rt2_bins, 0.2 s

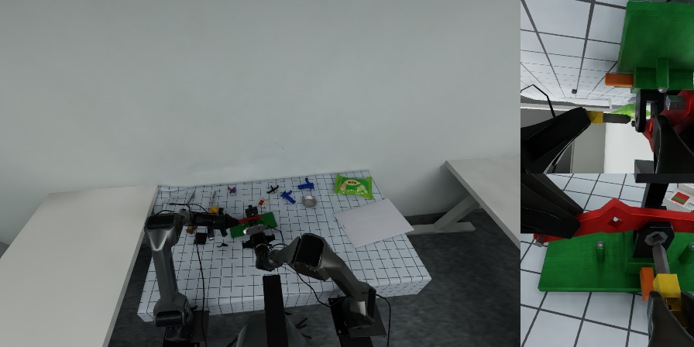R 319 33 74, 79 16 -60, 20 -98 1, 14. L 379 129 76, 17 -82 -54, 98 21 -2, 10. Camera -113 7 984, 66 -1 -75, -5 -100 -3

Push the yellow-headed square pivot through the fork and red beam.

0 129 128 129 128 127 128 255 129 124 128 132 128 127 255
